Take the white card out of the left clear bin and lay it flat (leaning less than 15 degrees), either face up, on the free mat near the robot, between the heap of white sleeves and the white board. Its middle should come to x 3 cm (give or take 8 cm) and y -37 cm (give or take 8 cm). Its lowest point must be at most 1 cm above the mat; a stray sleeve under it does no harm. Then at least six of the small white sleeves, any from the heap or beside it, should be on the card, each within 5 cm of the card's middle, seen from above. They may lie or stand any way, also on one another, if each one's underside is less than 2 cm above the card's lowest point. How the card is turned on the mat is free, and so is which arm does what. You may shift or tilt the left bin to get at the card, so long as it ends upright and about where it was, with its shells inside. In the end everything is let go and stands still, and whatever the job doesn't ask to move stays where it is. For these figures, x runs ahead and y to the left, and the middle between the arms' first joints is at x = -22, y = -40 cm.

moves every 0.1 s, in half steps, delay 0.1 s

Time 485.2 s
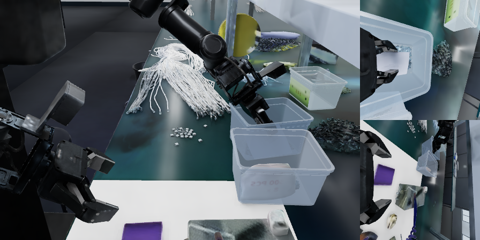C528 R474590347578559519522502403107e354528359 L566617449556583501520488403051e474527488

L497488489492500498494
L498488487492500498500
L497494489494500498500
L497494491494500498491
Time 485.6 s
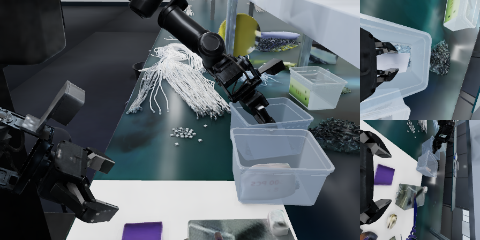C528 R474590347578559519522502403107e354528359 L566615448558582498520484403046e473528492

L498492493493500496492
L499490496493500496495
L497490495493500496500
L500492494
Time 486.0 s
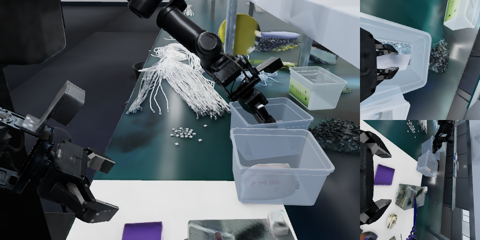C528 R474590347578559519522502403107e354528359 L566613447560580495520479404038e472529495

L499494496497500497492
L500490494495500496492
L498488493493500496495
L500490494493500496500
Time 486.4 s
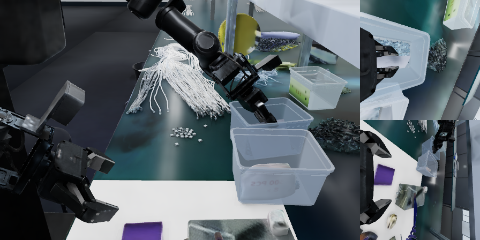C528 R474590347578559519522502403107e354528359 L566611446562578492519475405031e471529497

L500492494495500496495
L500492494496498494495
L500492494496500494500
L497498497
